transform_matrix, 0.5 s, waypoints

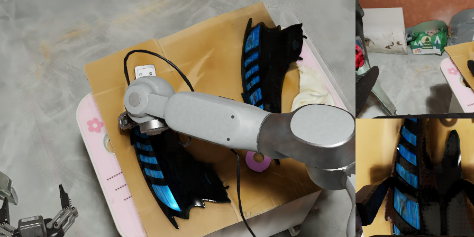R 674 -80 29, 27 -7 -96, -20 -98 2, 87. L 540 201 218, 95 -15 -28, -15 -99 1, 100. Camera 104 86 1271, 40 -17 -90, -39 -92 0
right matrix: 0.942 -0.203 0.267 0.674 -0.190 -0.979 -0.074 -0.080 0.276 0.019 -0.961 0.029; gripper: 0.087
left matrix: 0.281 -0.151 0.948 0.540 -0.033 -0.988 -0.148 0.201 0.959 0.010 -0.283 0.218; gripper: 0.100

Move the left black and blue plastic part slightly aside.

right matrix: 0.944 -0.195 0.267 0.674 -0.183 -0.981 -0.069 -0.079 0.276 0.016 -0.961 0.030; gripper: 0.100
